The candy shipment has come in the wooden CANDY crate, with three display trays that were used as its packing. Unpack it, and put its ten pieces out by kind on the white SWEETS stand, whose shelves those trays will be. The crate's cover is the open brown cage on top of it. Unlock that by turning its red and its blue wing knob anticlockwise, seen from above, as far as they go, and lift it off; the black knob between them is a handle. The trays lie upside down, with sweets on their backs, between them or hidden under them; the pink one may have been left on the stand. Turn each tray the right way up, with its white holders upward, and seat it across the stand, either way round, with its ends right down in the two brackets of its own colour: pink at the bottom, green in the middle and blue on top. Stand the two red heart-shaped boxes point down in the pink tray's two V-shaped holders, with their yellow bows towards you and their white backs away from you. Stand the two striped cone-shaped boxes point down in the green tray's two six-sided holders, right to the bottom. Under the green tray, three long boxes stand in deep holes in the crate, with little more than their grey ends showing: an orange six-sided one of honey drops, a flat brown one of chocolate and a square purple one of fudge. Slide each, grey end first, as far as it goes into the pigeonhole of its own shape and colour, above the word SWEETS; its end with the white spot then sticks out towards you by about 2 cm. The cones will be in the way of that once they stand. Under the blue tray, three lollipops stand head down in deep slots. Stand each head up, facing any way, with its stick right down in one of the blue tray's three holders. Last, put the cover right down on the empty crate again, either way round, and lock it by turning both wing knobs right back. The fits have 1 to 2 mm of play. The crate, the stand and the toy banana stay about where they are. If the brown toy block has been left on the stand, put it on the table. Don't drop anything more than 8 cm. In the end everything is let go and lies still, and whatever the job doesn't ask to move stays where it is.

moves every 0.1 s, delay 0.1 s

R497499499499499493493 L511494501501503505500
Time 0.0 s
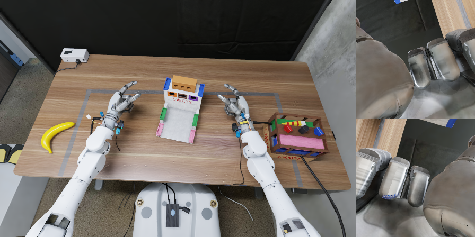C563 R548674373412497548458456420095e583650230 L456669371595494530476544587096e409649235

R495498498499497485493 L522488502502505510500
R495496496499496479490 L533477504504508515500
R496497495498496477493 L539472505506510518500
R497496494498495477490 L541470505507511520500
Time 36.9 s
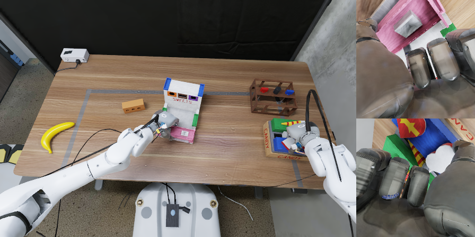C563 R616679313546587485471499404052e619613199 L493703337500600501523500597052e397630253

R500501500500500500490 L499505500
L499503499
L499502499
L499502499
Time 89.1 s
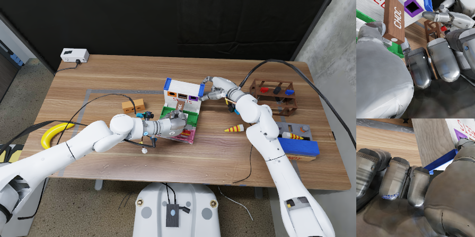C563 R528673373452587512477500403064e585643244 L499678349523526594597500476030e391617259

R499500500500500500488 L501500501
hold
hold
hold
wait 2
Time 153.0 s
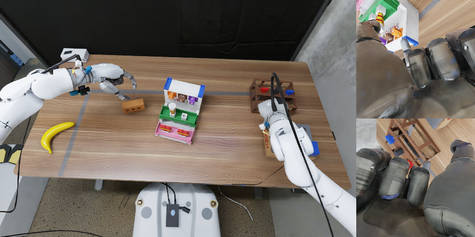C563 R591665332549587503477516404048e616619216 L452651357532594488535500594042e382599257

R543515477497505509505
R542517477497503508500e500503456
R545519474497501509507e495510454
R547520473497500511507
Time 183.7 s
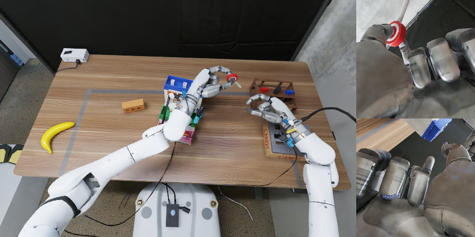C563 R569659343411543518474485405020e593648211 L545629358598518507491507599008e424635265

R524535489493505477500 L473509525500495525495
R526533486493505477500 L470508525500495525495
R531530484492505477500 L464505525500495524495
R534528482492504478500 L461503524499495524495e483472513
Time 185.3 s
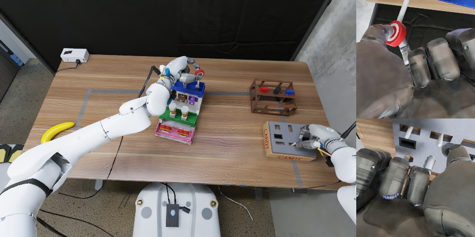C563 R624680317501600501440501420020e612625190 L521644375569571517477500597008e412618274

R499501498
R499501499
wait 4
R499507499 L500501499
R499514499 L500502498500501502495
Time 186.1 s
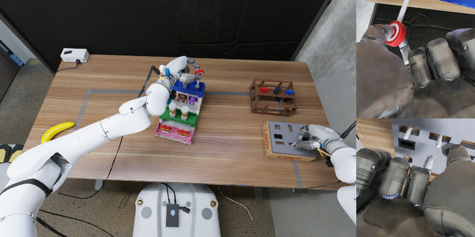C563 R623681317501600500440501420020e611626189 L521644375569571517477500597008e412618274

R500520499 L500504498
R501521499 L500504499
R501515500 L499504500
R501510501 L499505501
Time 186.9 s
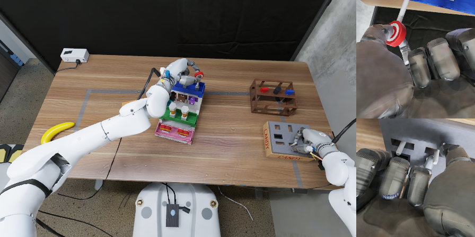C563 R623689317501600501440501420005e610628189 L521647374568572516478499597008e411619274

L501507501
L501508500
L501505500
L501503499
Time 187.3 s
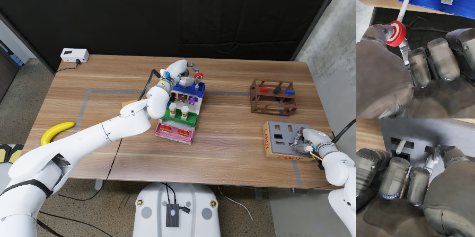C563 R623689317501600501440502420005e610628189 L521649374568572516478499597008e412619273

hold
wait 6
R500489500 L501504500
R500478500 L500507500500499500495
R500468501 L500510500
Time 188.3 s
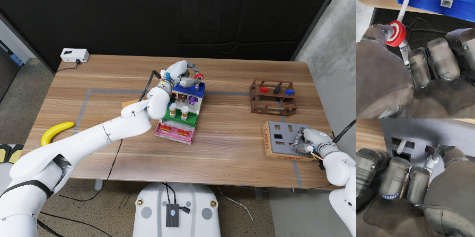C563 R623687316500600500439500420005e611627189 L521650374568572517477499597008e412620273

R501461504 L500511500
R500460504 L499508500
R498463503501500501499 L499505500
R479471509500500510499 L499502500500500500522
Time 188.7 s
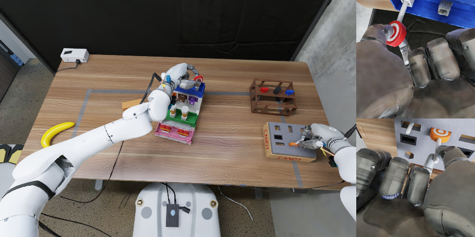C563 R622673316499600500439500420004e612625190 L521652374568572517477499597008e413621273

R462478515499500518499 L499502500500500500522
R449480521499500522499 L499501500500500500513
R445479523499501524499
R443483524500501525499 L496493500
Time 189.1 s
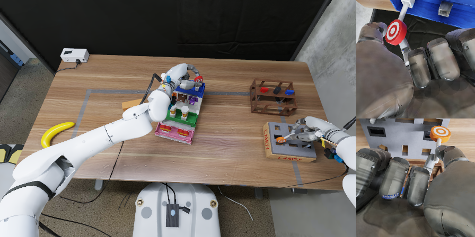C563 R604668322468595497442478422004e611628198 L521652374568572517477499597024e412621273

R444486524500501526499 L492484499
R445493523499501526499 L493471497500500496500
R446495524499501526499 L496464496501499491500
R448493524499501526499 L503470492501499483500
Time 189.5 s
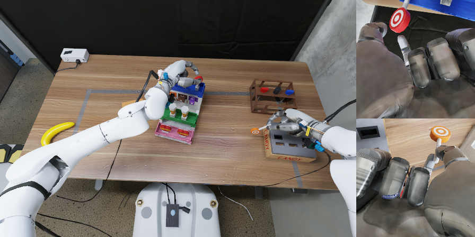C563 R581666330436576496453456424004e606636208 L519643373572567517476500597024e410621271

R450490525499501526499 L511480488499500477500
R454485525499501526499e470524529 L510490486498500476500
R457482525498501527499e468522529 L508491487498499476500
R460477526499502527499 L504493488498499475500
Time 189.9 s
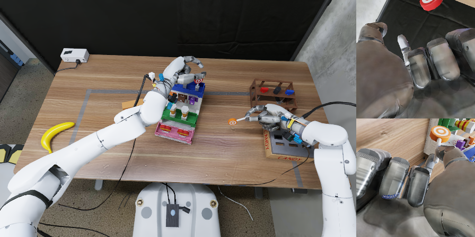C563 R563662338412547495472439426004e596645218 L523632369590540518477508597024e410628265

R464475526499502527499 L501495487498500475500
R469472526498501527499 L496502488498499476500
R473471527498501527499 L493504489498499475500
R479467528499502526499 L490509488498499475500
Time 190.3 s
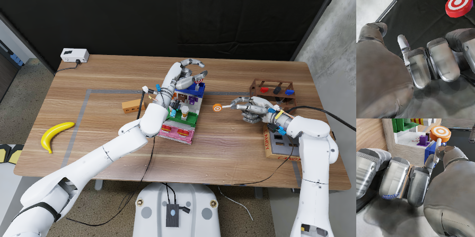C563 R549653348401510496496431428004e584650229 L521628365598505518481516597024e414638258

R483467527498502526499 L488512488498499475500
R490466528498502527499 L494512492498500478500
R494465528498502527499 L502509495498500481500
R499467526499502524499 L512500500498500489500
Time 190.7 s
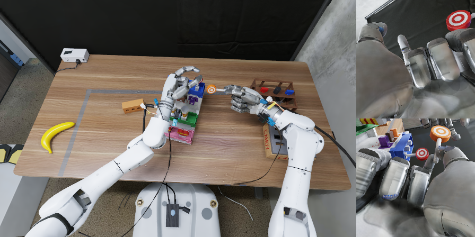C563 R544642358404472499521432430004e574650239 L518631362595475519487522597024e421645252

R502470524499501521499 L520496503499500496500
R503482515500501512499 L514494503e515503502
R503491507500501504499 L506495501e508502499
R503496502 L500498501
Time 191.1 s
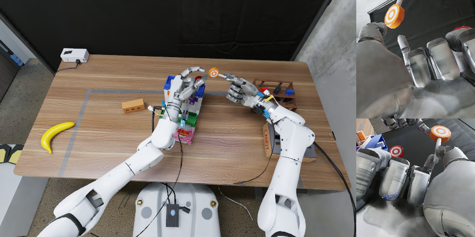C563 R544635364411455500533436430004e570649245 L523629362594472519487524596024e428647252

R502497501
R501497501
R501497501
R501498501
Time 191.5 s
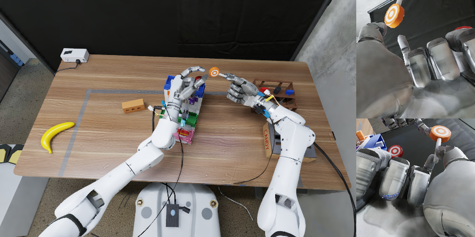C563 R545635364411454500533436430004e570649246 L523630362594472519487524596024e428647251

hold
hold
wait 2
L507500501500501500500
L514499503500502499500
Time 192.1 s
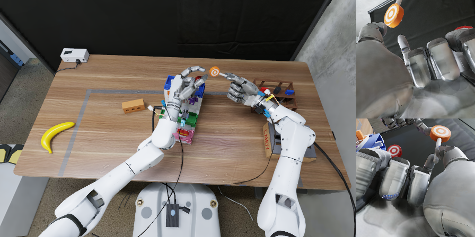C563 R545634364411454500532436430004e570649246 L523630363594472519488524596024e429647252

L520496503
L521493504500502499500
L517492503
L511493502
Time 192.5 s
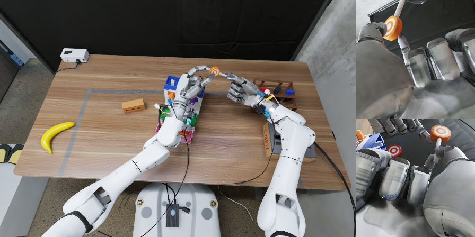C563 R545634364411454500532436430004e570649246 L530629364594472517490524596024e434647254

L506496501500500500493
L503499500500500500493
L501498500501500500479
L501498499501500500482
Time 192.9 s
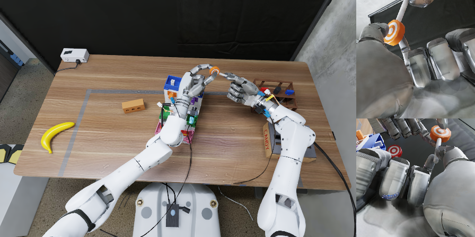C563 R545634364411455500532436430004e570649246 L531628364594471517490524596009e435646254

L501499499500500501495
L501499500500500500495
L501499499501500500495
hold
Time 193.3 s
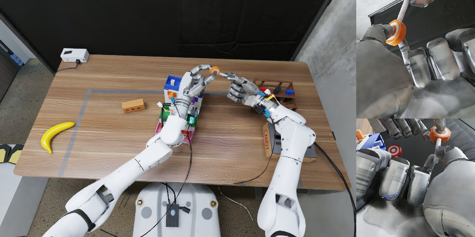C563 R545634364411454500532436430004e570649246 L531628364594471517490524597009e435646255

R500500500500500500522
R500500500500500500522
R500500500500500500512
hold
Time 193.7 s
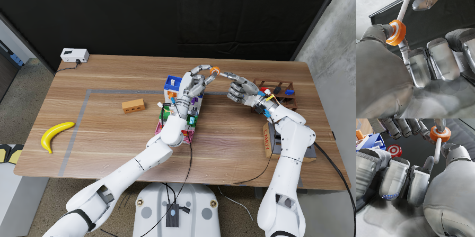C563 R545634364411455500532436430020e570648246 L532628364594472517490524597009e435646255

R509505500
R519510500
R525514501
R525513502
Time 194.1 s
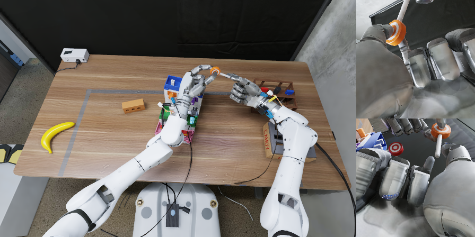C563 R550637364411454500533437430020e573648246 L532628364594472517490524597009e434646255

R515516495500500493500 L499497499500500507495
R505519489501500487500 L500494497500500513495
R502527480502499481500 L494489495501500520495
R503535476502498477500 L491489494501500524495
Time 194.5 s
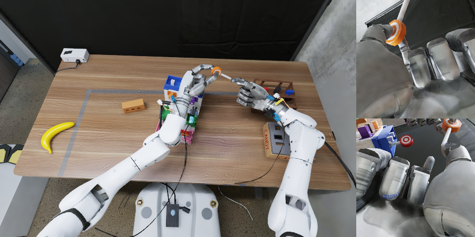C563 R554643360405469499522434429020e578647242 L533628362598488517486523596009e427643256

R509538474501499475500 L485487494502500526495
R512537473501499475500 L482487494502501527495
R518537473502499474500e527498469 L477487494502501527495
R522536473502498474500e527496469 L473486494502500527495
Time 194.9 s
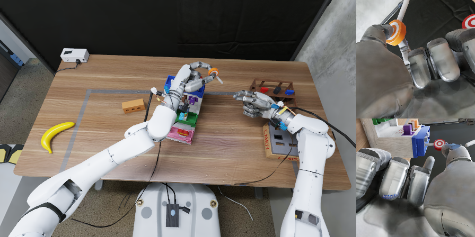C563 R559656351400505497499432427020e585648232 L528625359596525516480516597009e412634261

R528535473501498474500 L468491502502500527495
R530533474501499475500 L465495509502501526495
R535531475502499474500 L464512529502500524495
R539530475502499474500 L465525544502499522495
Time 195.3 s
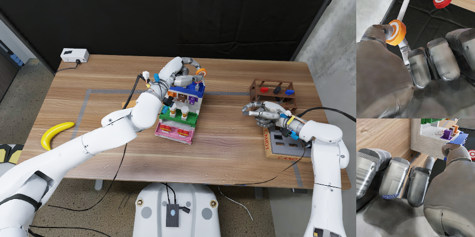C563 R570668341409541496476439425020e595645221 L517627363581557515478506597008e403621266

R544528476501499474500 L469534547501498517495
R546527476501499475500 L475531542501499512495
R550525477502499475500 L487526524500500506495
R552524477502499474500 L495523510
